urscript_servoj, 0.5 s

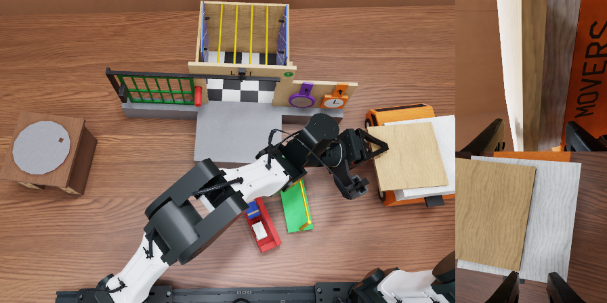R joints -53 92 91 -84 -26 -64, 239 -445 221, 39 19 -90, 23 -97 -11, 22. L joints -54 130 80 32 29 100, 296 -283 118, 10 -96 -26, -3 26 -96, 41. Camera 32 31 893, 33 0 -94, -2 -100 0
servoj([-0.9206, 1.6120, 1.5815, -1.4584, -0.4576, -1.1151]) # right
rq_move(194) # right
servoj([-0.9381, 2.2717, 1.4011, 0.5573, 0.5094, 1.7379]) # left
rq_move(142) # left

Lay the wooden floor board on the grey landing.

servoj([-0.9876, 1.5430, 1.6036, -1.4714, -0.5061, -1.2311]) # right
servoj([-0.9375, 2.2878, 1.4360, 0.5589, 0.5044, 1.7246]) # left
